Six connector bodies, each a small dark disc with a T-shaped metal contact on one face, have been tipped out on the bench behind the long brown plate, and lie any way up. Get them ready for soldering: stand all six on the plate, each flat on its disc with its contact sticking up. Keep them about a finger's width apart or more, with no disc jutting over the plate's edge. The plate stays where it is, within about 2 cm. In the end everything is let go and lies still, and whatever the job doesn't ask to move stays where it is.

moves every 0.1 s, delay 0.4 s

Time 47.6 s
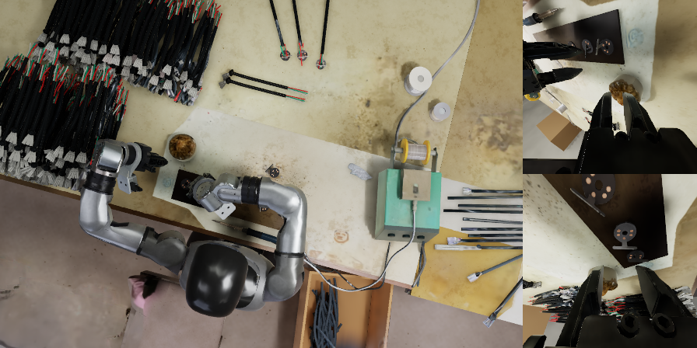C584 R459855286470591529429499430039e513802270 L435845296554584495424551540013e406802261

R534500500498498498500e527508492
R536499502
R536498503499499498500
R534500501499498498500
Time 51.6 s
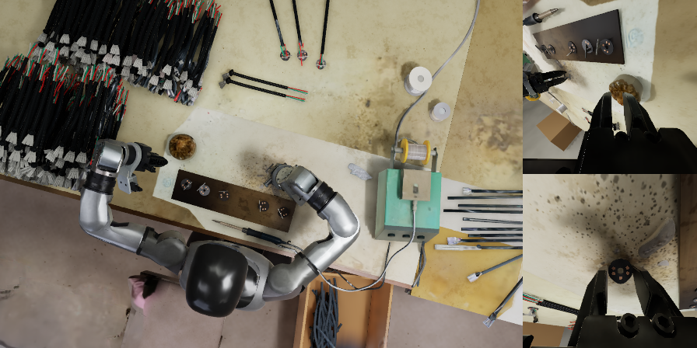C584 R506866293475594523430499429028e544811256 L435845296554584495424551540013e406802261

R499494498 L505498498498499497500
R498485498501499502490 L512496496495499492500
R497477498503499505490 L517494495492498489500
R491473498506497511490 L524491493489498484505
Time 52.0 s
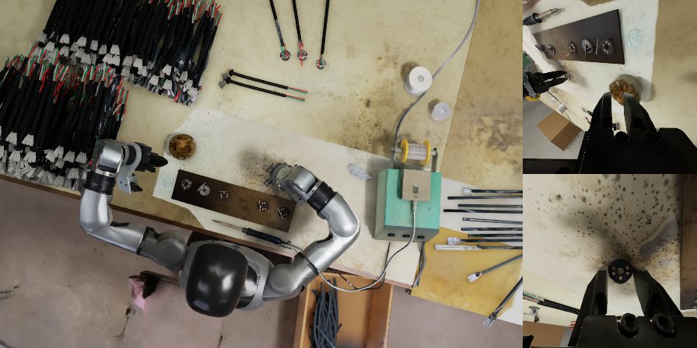C584 R506866293475594524429499429028e544810256 L435845296554584495424551540013e406802261

R485473496508494516490 L528489491487497481505
R479475496511493519490 L532488490486497480500
R477476497513493520490 L535486489485497479500
R471474496513492521490 L537484489485497479500
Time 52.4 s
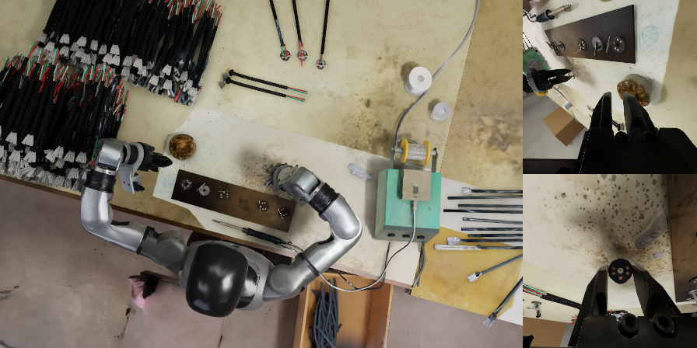C584 R506861292472593524430497429028e545808255 L440843296562578492429560536014e406802262

R470472496513492521490 L537483489486496478500
R469471496513493521490 L537483490486496478500
R472473496512494520490 L534484491486497479500
R480479498509496514490 L523488494490498485500
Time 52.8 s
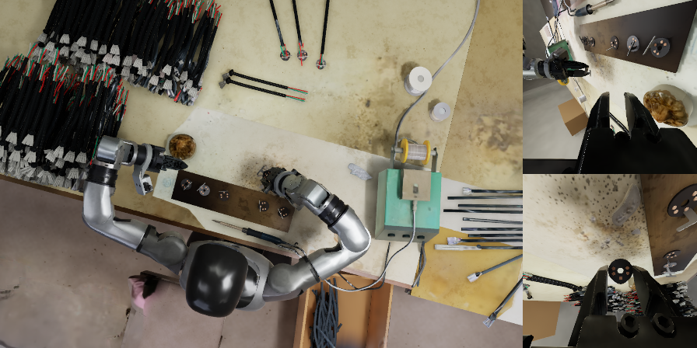C584 R498854290450581530436489424028e550809248 L451840292577561482443579523017e407803264

R484481500509496512490 L519490495492498486500
R486484499509496512490 L516492496492498487500e502498503
R487485499508496512490 L516492496491498487500e503498504
R491487500507498508490 L511495497493498491500
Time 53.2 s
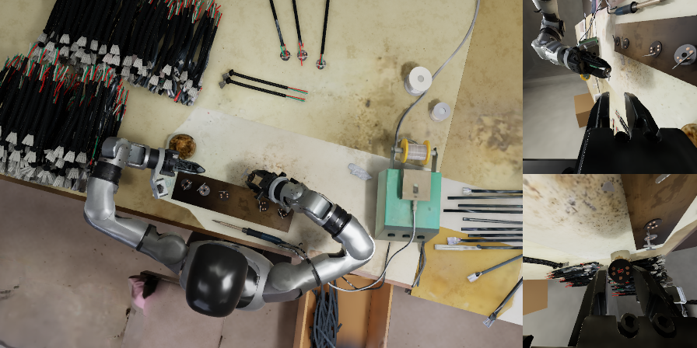C584 R488846288430562534446484417028e553812244 L463835288590538477462592507017e408804266

R492489500506498508490 L507498498493497492500
R492491499506498508490 L506496499495498492500
R493491500506498509490 L506496499495499492500
R493490500506497508490 L506495499495499493500
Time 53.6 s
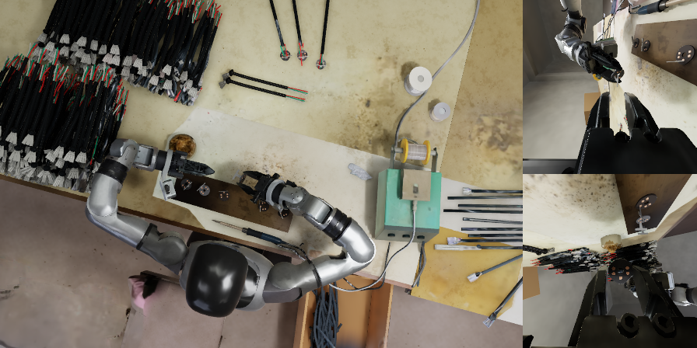C584 R483841287420549535452484414028e553815242 L468833287594524476475597500017e408804267

R494492500505497507490 L505496499496499494500
R494492500505498507490 L504496500496498494500
R495493499505498507490 L504497500496499494500
R496494499504499505490 L503497500497499495500
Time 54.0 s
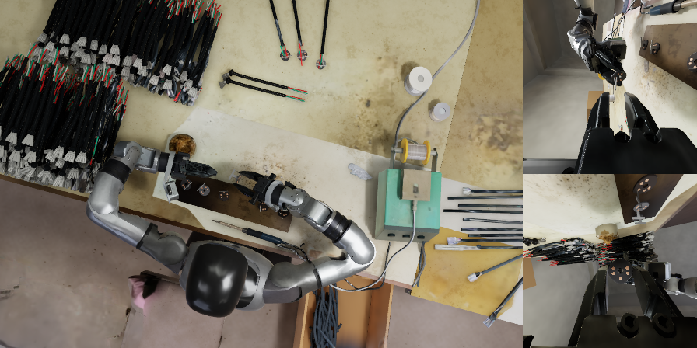C584 R480838287415540536455484412028e554817241 L470833286596516476482598494017e409804268

R498495500503499502490 L501497500498499497500
R499497500 L500498500
R499498501 L500498500
R500498501 L500498500
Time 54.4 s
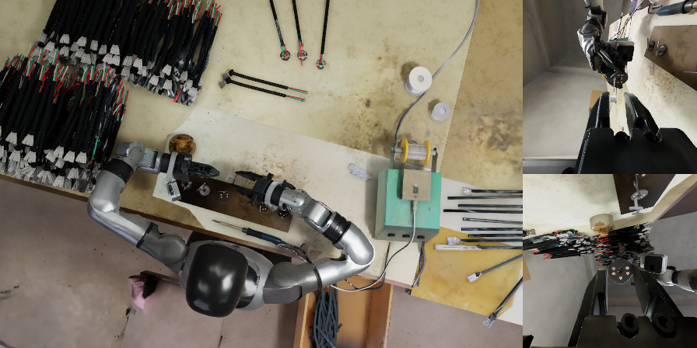C584 R478837286412531535459484410028e554820240 L472833286597510477488599490017e409805269

L500498500
hold
hold
hold
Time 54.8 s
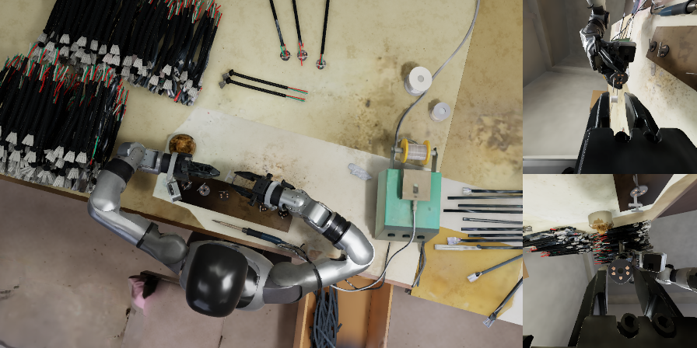C584 R478836286411530535459485410028e554820240 L472832286597508477489599489017e409805269

hold
L509499499501499501500
L518498498503499502500
L520497498503499501500
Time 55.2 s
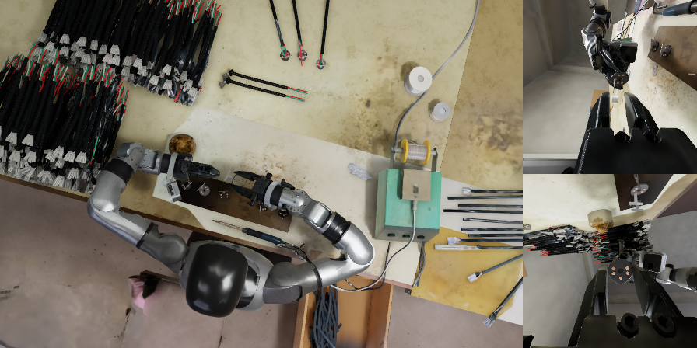C584 R478836286411529535460485410028e554820240 L472832286597507477490599488017e409805269

L518499498
L513500498
L511499499
L507499500
L505499499
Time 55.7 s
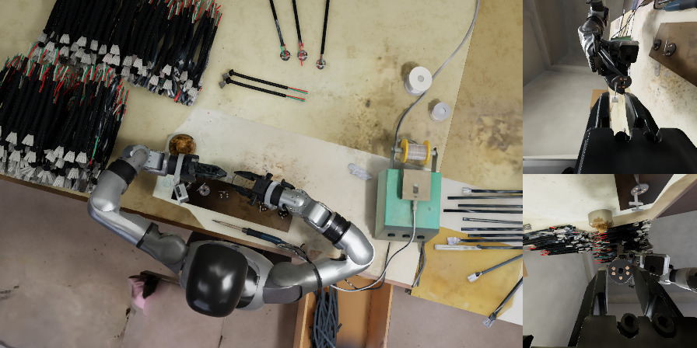C584 R478836286411529535460485410028e554820240 L477832286597510479488599490017e409805269

L502499499500500500483
L502499499500501500483
L501498500501501500494
hold
